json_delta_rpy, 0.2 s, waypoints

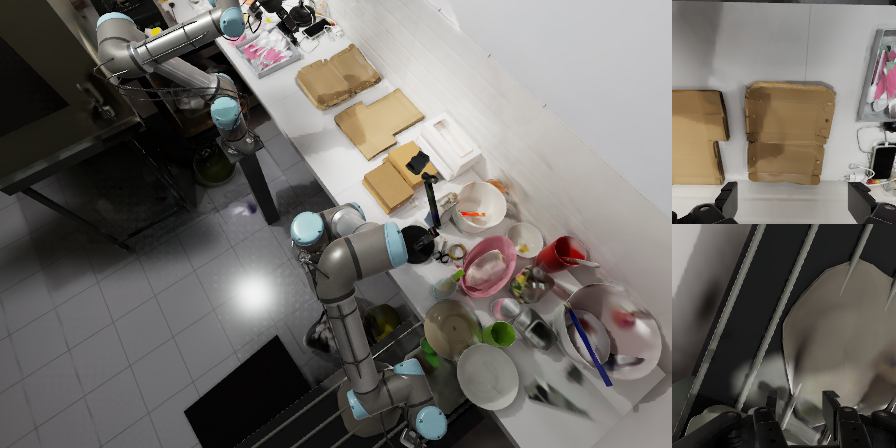R -41 -985 184, 0 0 -100, -40 92 0, 40. L 368 366 550, 44 0 -90, -1 100 -1, 88. Camera -171 -739 1518, 21 31 -93, 83 -56 0

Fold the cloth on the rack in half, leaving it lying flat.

{"right": {"position": {"x": -8.1, "y": -19.9, "z": -46.6}, "rotation": {"roll": -0.1, "pitch": 0.1, "yaw": 0.0}, "grip": 0.45}}
